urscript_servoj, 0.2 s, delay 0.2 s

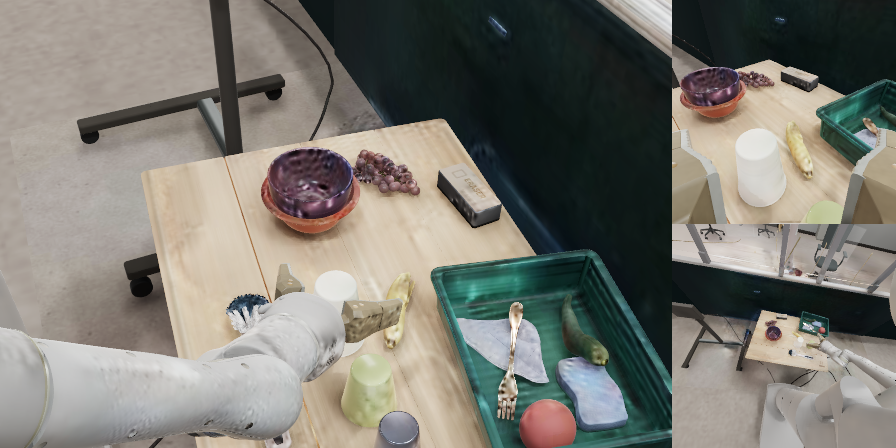R joints -44 46 45 109 97 29 30, 481 -154 190, 64 68 -36, 73 -69 -1, 140. Camera 231 -831 971, 25 69 -68, 94 -34 0
servoj([-0.7610, 0.7944, 0.7838, 1.9071, 1.6923, 0.4976, 0.5250])
rq_move(11)

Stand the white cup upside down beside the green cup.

servoj([-0.7509, 0.7836, 0.7637, 1.9078, 1.6841, 0.5074, 0.5358])
rq_move(10)
